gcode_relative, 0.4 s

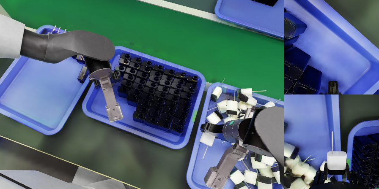R 338 -282 104, 13 14 -98, 9 98 15, 37. L 409 106 39, 12 9 -99, -62 78 0, 23. Camera 156 -113 763, 33 11 -94, 32 -95 0

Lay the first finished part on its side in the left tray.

T1 G91 G1 X9.7 Y3.7 Z6.6 A1.0 B1.1 C-3.0 S0.0
T2 G91 G1 X-2.2 Y0.6 Z17.3 A0.0 B0.0 C0.0 S0.0
